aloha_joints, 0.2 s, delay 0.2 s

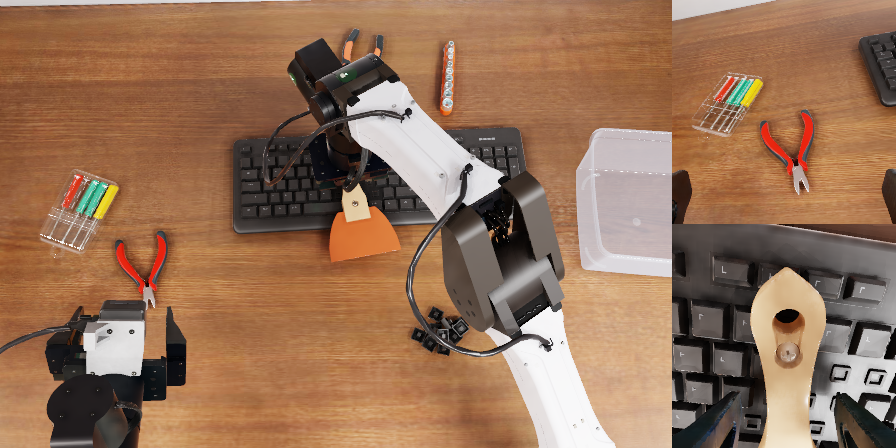R joints 31 143 125 -69 3 21, 433 -5 34, 6 -2 -100, 16 -99 3, 47. L joints -1 1 9 -32 -5 9, 214 263 135, 90 9 -43, 1 -98 -18, 94. Camera 27 35 897, 36 -2 -93, -3 -100 1
[-0.009, 0.015, 0.156, -0.553, -0.090, 0.164, 1.00, 0.544, 2.498, 2.177, -1.201, 0.053, 0.368, 0.50]

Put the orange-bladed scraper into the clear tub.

[-0.009, 0.015, 0.156, -0.553, -0.090, 0.164, 1.00, 0.541, 2.455, 2.117, -1.142, 0.050, 0.366, 0.48]
